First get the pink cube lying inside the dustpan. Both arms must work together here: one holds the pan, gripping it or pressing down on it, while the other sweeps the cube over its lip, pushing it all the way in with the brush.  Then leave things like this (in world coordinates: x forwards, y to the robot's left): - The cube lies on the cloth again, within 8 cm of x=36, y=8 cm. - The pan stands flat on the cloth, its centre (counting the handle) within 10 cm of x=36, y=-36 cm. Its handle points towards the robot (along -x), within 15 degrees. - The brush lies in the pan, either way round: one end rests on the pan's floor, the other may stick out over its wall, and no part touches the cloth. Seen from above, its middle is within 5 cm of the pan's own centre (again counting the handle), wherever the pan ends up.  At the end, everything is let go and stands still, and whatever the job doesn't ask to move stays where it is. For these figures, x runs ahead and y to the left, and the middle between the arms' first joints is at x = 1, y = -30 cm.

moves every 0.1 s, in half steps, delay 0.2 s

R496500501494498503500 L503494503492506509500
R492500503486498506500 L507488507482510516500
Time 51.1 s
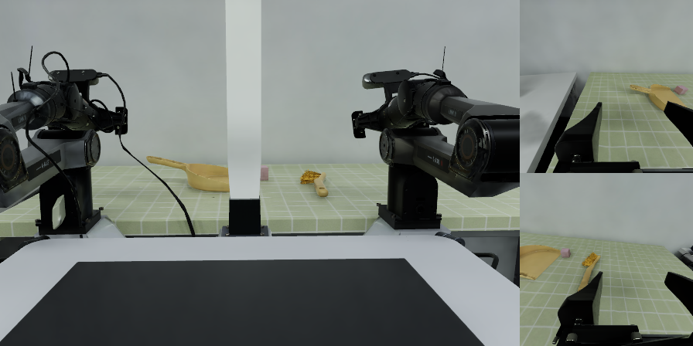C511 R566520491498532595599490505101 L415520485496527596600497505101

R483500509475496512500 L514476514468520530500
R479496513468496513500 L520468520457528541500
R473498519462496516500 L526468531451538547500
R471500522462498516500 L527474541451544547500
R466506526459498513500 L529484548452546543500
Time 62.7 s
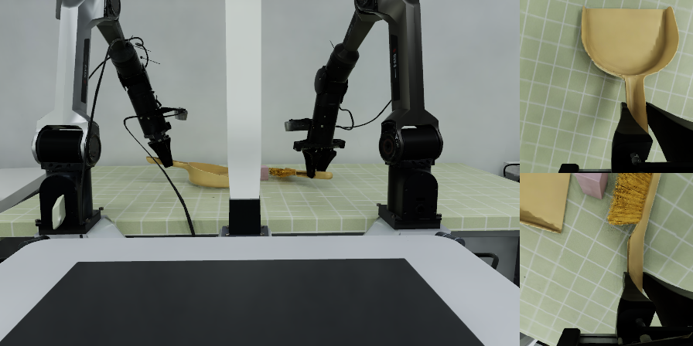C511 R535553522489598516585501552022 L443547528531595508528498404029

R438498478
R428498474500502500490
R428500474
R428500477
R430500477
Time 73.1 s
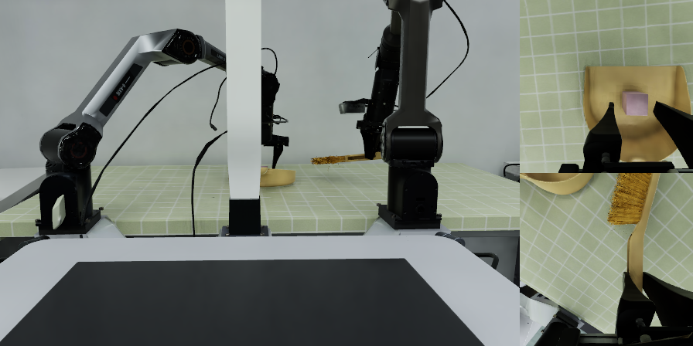C511 R569540518490599506576504565022 L500552538498595530600502499065

L501522501
L501522501
L501520501
L503516503
L503510503
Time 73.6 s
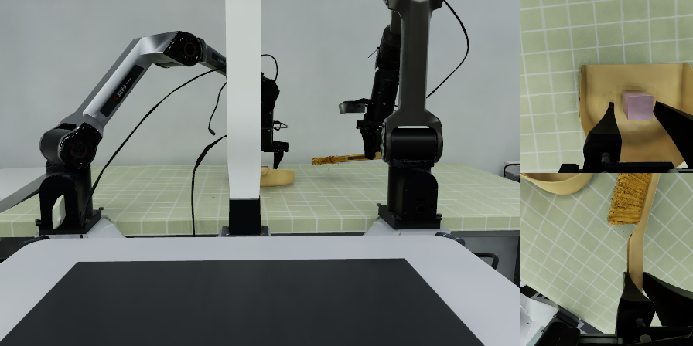C511 R569540518490599506576504565022 L500555537499595530600502498065

L501504501
L500502503
hold
hold
hold
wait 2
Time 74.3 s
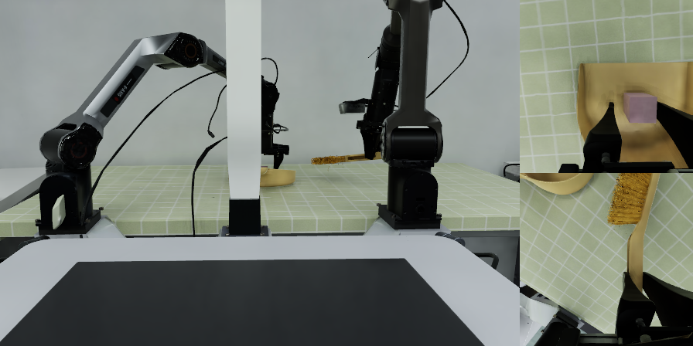C511 R569540518490599506576504565022 L500557537499596530600502498065

hold
hold
hold
hold
R500500500500500500506 L500498500500500500495
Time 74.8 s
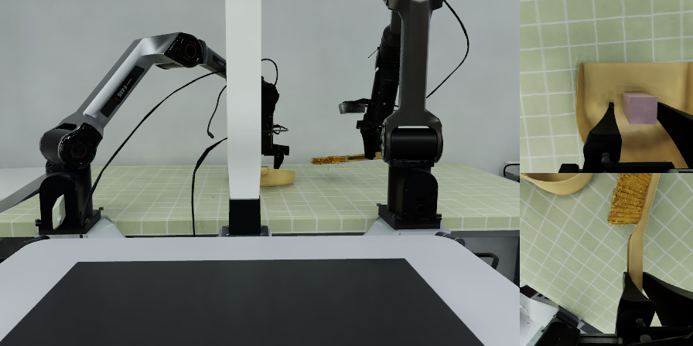C511 R569540518490599506576504565022 L501557537499595530600501499065

L500498500499500499495
L501498501499500499492
L501498501500500500492
L504498499500502500492
L504498499499502499492
L504498499499502499492
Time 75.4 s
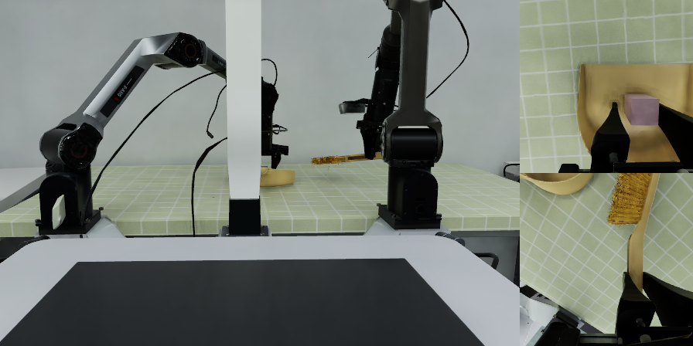C511 R569540518490599506576504565022 L500557538499595530600501499054

L504498499500502500492
L504498499499500499492
L504498499499500499492
L504498499499502499492
L504498499499502499492
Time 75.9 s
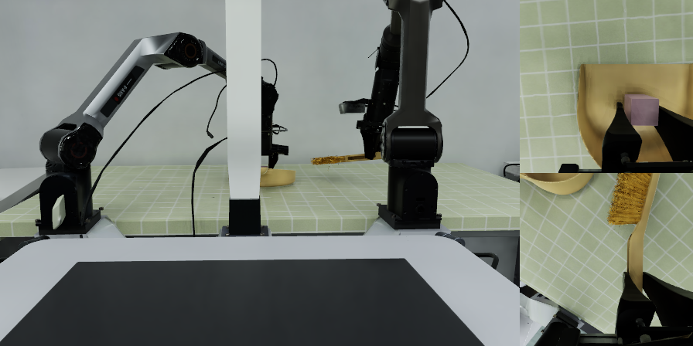C511 R569540518490599506576504565022 L500557538499595530600501499040

L504498499499500499492
L504498499499500499492
L504498499499500499492
L504498499500502500492
L506498497500502500495
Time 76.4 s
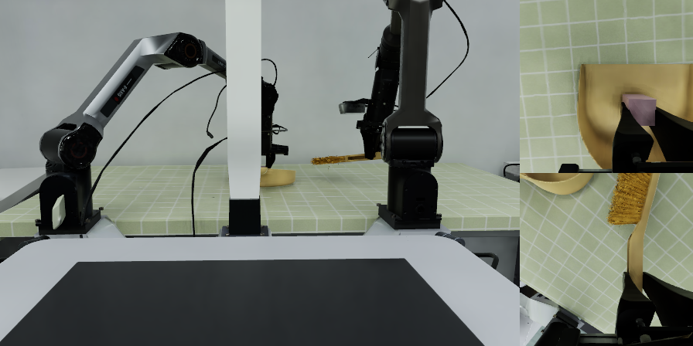C511 R569540518490599506576504565022 L500557538499595530600501499027

L504498499499500499495
L504474499501500499506
L504452499504502496500
L476418496507500493500
L446394492508498491500
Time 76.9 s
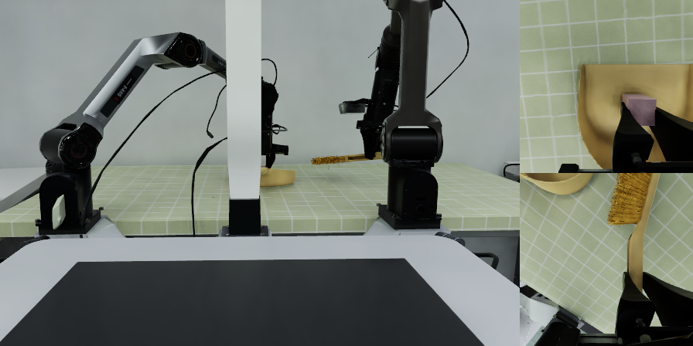C511 R569540518490599506576504565022 L500557538500595531600501499027

L399424485504496496500
L367460484
R483498500499500501500 L350492485499496499500
R466498500496500501500 L346504483497496500500
R438496501492502503500 L351504483
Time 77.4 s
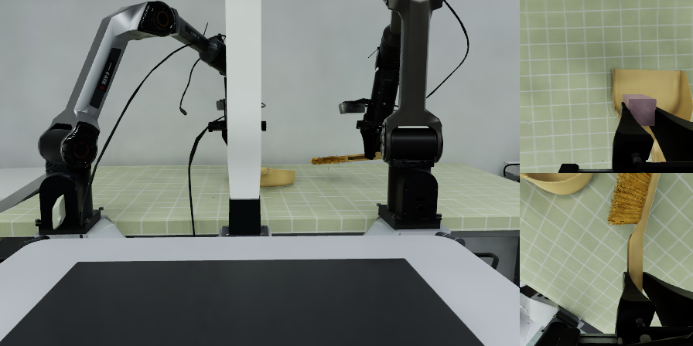C511 R569540518490599506576504565022 L483542536501594534600498502027

R414496502490502504500 L353502482500498500500
R402496502487504504500 L353502482500498500500
R398496501487504504500 L351502483500496500500
R398496501487504504500 L351502483499496499500
R398494498487504504500 L351502483
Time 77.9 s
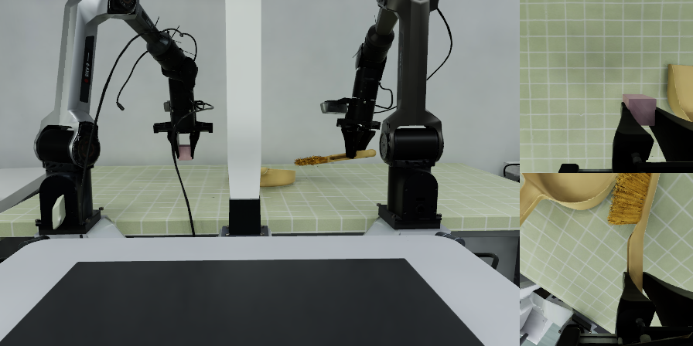C511 R556540518488599500576509564022 L449543532499595532600499506027

R398496498487504504500 L351502483499498499500
R398496498487504504500 L353504485500498500500
R398498498492504503500 L356506485500498500500
R397500497494504503500 L357510483500498500500
R405504497 L394528488
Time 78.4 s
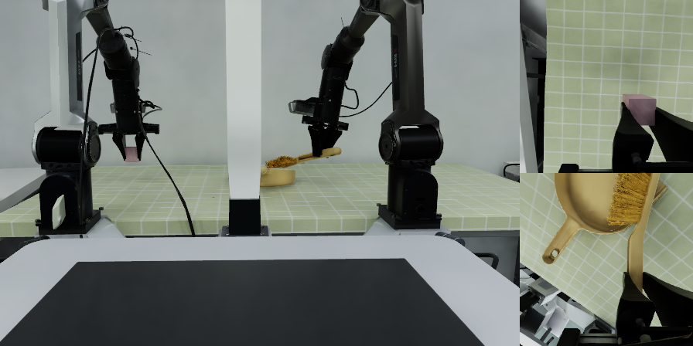C511 R536540518486599492577517561022 L417544529497595530599500510027

R414506497 L429546492
R435504498 L469552497
R453502499 L490546499
R472498500 L500528500
R484498502 L503514500
